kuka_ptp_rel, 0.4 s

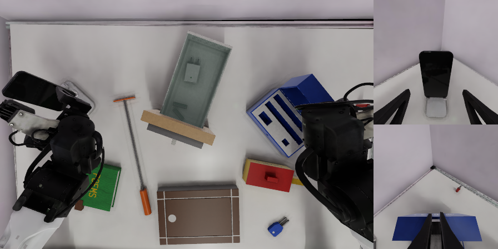R joints 23 135 127 -57 50 61, 544 -310 184, 54 -60 -59, -76 -65 -3, 16. L joints -21 127 95 -19 -59 -46, 540 345 144, 62 68 -40, 74 -68 -1, 94. Camera 537 8 599, -8 2 -100, 0 -100 -2

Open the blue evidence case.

R: PTP_REL {A1 -1.33, A2 1.54, A3 2.09, A4 -0.10, A5 -1.35, A6 -1.12}
R: GRIP(14.6)
L: GRIP(94.2)
